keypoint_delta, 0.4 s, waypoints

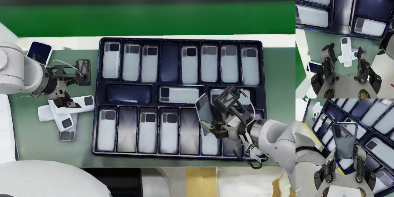R 156 773 95, -67 66 33, 68 36 64, 52. L -237 786 169, 39 92 -4, 13 -10 -99, 65. Camera 900, -3 98 19, 100 3 0

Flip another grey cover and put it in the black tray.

R526493477564561509576544458 L546518502403519483392518491
